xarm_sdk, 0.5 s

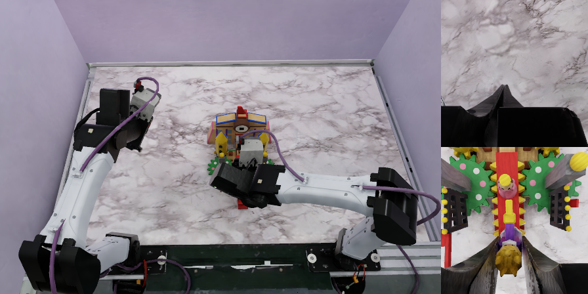R 202 -28 110, 71 -1 -70, 0 -100 1, 23. L 297 271 202, 64 -14 -75, -42 -88 -20, 0. Camera -166 52 944, 50 -1 -87, -1 -100 0
right.set_servo_cartesian([201.6, -28.3, 109.7, 179.1, -45.2, 0.8])
right.set_gripper_position(227)
left.set_servo_cartesian([296.9, 271.2, 201.6, -165.1, -38.7, -35.0])
left.set_gripper_position(0)

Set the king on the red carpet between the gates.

right.set_servo_cartesian([202.0, -24.5, 95.2, 179.7, -43.6, 1.0])
right.set_gripper_position(0)
left.set_servo_cartesian([296.9, 271.1, 201.8, -165.1, -38.7, -35.0])
